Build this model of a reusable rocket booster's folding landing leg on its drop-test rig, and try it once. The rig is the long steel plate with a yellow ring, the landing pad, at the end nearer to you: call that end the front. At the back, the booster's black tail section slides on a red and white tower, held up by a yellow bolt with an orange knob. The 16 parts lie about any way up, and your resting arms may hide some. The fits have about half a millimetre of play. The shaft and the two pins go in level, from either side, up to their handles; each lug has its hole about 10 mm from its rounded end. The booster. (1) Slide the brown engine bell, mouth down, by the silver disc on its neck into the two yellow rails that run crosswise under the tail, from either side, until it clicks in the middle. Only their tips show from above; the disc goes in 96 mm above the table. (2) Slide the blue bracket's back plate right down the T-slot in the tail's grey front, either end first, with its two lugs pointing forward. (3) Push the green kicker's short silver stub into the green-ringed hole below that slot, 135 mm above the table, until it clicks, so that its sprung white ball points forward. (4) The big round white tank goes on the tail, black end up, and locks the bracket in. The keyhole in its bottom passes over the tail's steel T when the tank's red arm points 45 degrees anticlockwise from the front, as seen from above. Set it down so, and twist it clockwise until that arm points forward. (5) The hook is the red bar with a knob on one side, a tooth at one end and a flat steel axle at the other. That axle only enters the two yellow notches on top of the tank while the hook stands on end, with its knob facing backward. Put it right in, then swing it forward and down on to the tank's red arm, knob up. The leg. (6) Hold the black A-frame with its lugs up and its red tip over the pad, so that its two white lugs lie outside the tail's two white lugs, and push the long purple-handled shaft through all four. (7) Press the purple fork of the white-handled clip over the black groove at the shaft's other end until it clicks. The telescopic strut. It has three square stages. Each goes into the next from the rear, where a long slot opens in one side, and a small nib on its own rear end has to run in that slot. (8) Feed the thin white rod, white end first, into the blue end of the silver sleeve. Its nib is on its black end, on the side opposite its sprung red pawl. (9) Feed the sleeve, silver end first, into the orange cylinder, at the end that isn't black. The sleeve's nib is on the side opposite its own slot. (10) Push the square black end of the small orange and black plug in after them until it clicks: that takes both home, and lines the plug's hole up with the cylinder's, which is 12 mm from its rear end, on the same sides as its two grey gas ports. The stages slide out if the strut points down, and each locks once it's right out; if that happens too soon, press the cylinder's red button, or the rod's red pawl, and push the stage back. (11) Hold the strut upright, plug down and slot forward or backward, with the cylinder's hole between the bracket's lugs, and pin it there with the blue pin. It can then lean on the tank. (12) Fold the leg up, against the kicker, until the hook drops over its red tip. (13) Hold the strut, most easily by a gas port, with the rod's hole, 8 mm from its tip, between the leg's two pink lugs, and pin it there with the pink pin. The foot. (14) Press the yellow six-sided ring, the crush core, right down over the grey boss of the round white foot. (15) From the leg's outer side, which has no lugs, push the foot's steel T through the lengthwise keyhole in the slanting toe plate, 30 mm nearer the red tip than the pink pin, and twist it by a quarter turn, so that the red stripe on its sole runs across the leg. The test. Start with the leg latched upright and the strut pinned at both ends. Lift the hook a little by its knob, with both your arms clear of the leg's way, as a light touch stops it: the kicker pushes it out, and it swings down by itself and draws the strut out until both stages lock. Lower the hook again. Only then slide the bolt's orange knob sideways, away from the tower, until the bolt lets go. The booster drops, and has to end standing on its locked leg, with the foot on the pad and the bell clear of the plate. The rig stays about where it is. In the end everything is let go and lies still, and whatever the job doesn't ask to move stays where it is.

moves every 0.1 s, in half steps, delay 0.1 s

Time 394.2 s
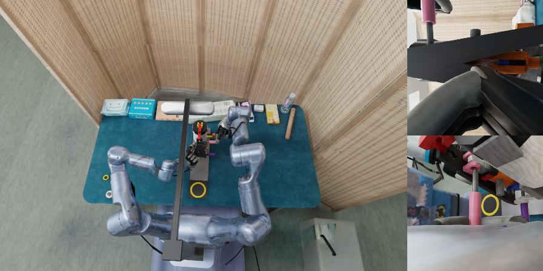C562 R515760377447562442504570572014e531668321 L486774379530492595500600508012e412710337

R490500500
R492500499
R494500499
R494500501
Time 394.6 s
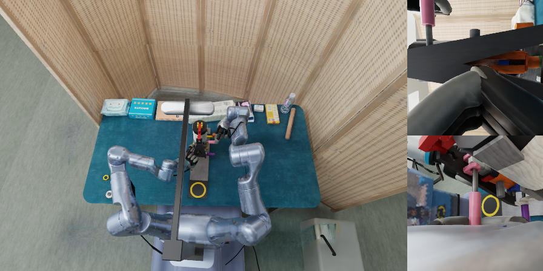C562 R514760377447562442504570572014e530668321 L486774379530493595500600508012e412710337

R496500501
hold
hold
hold
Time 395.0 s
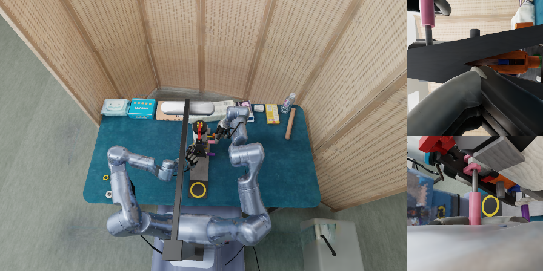C562 R514760377447562442504570572014e530669321 L486774379530493595500600507012e412710337

R496502501
R496502501
R496502501
R498500498
R498500498
R498498498
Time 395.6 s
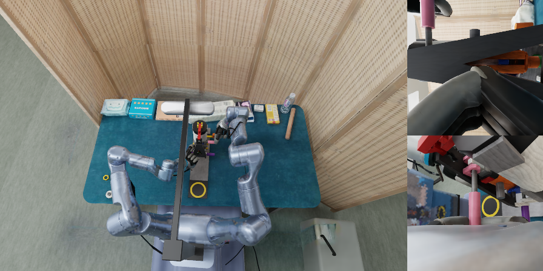C562 R514760377447562442504570572014e530669321 L486774379530493595500600507012e412710337

R498496498
R498496500
R502498502
R505498503
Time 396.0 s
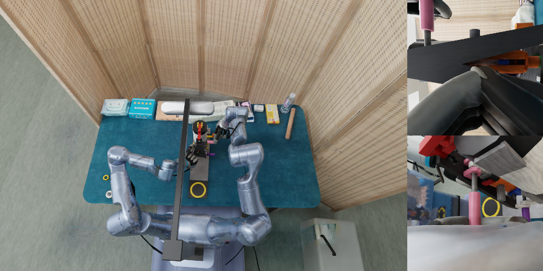C562 R513760377447562442503570572014e530669321 L486774379530493595500600508012e412710337

R505500503
R505500503
R504500501
R504500497
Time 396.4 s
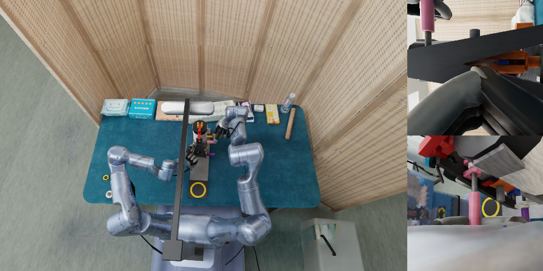C562 R513760377447562442503570572014e530669322 L486774379530493595500600508012e412710337

R504500497
hold
R504500501
R504500499
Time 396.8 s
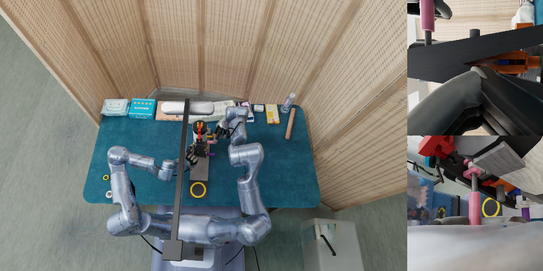C562 R513760377446562442503570571014e530669321 L486774379530493595500600508012e412709337

hold
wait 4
R498500500 L500500500496500501492
R494500501 L500500502
R492500501
